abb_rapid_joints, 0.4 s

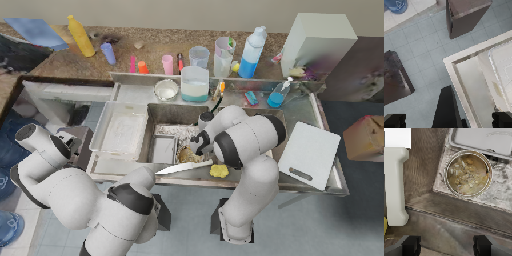R joints 41 10 -15 -154 -2 159 -32, 357 -86 84, -4 -8 -100, 96 26 -6, 49. L joints 43 -44 24 -159 18 116 30, 118 547 313, 0 0 -100, 93 -37 0, 78. Camera -178 -27 1195, 50 3 -87, 6 -100 0
T_ROB_R: MoveAbsJ [40.7,9.6,-14.6,-154.2,-1.6,159.2,-32.5], vmax, fine, tool0;
T_ROB_R: g_MoveTo 48.7;
T_ROB_L: MoveAbsJ [43.2,-44.1,24.1,-159.2,18.4,116.3,29.7], vmax, fine, tool0;
T_ROB_L: g_MoveTo 78.0;

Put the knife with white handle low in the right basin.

T_ROB_R: MoveAbsJ [46.9,7.8,-11.6,-154.4,-4.5,154.0,-20.2], vmax, fine, tool0;
T_ROB_R: g_MoveTo 49.0;
